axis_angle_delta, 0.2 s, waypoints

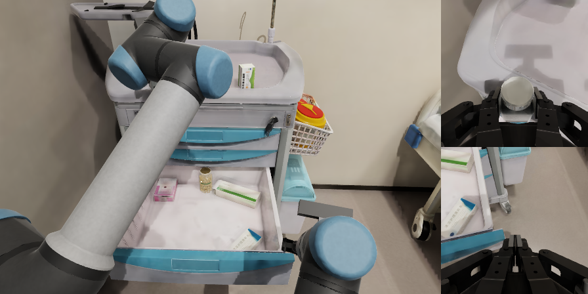R 272 -194 737, 54 -12 -83, -23 -97 -1, 1. L 637 194 999, 63 37 -68, 50 -86 0, 34. Camera -104 -12 1270, 83 3 -56, 3 -100 0

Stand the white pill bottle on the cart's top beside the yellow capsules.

right position: -0.2 1.5 -0.7; rotation: -0.19 -0.96 0.22 2.1; gripper: 0.0
left position: 1.0 0.0 -0.1; rotation: -0.69 -0.72 -0.02 0.1; gripper: 0.0
